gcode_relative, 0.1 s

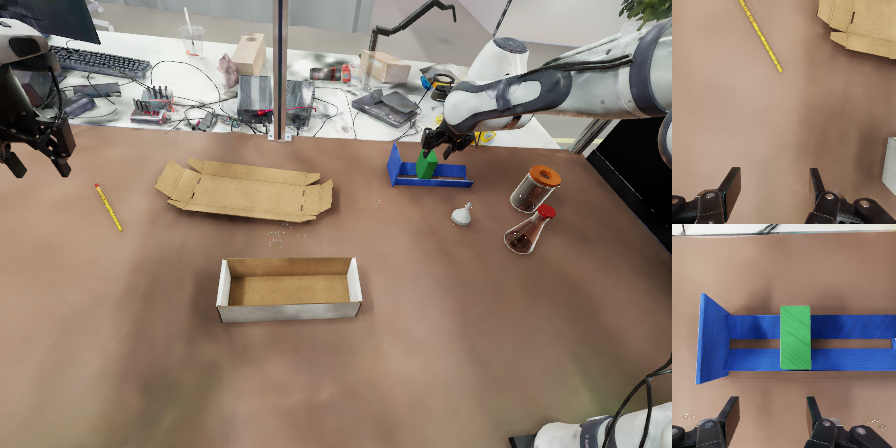R 734 -435 150, 24 0 -97, -2 -100 -1, 57. L 455 390 299, 0 0 -100, 7 -100 0, 59. Camera 3 2 717, 63 -16 -76, -9 -99 13

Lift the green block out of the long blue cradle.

T1 G91 G1 X5.1 Y-3.3 Z0.5 A-0.1 B-0.2 C0.0 S57.6
T2 G91 G1 X0.0 Y0.0 Z0.0 A0.0 B0.0 C0.0 S59.9
